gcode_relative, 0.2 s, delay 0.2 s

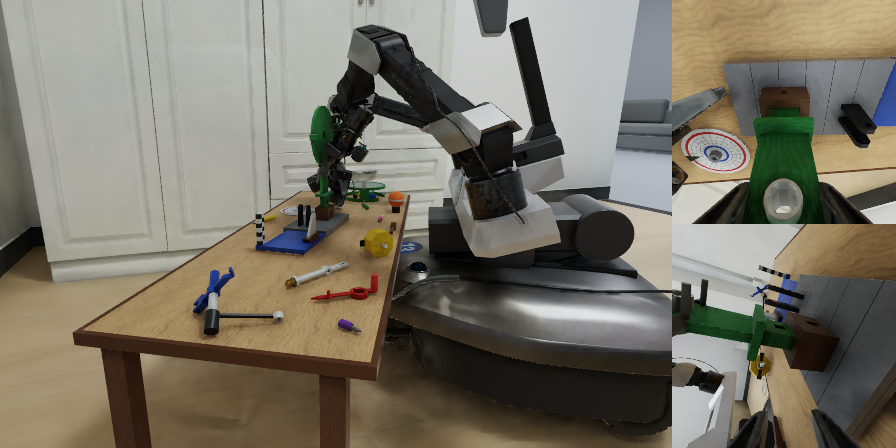R 318 -133 363, -26 92 -30, 29 -22 -93, 31. L 351 -64 445, 54 -6 -84, 11 99 0, 44. Camera 76 1048 600, 21 -95 -25, -98 -21 0

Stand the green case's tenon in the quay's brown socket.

T1 G91 G1 X0.0 Y0.0 Z0.0 A0.0 B0.0 C0.0 S30.2
T2 G91 G1 X0.1 Y0.4 Z-2.9 A0.0 B0.0 C0.0 S0.0
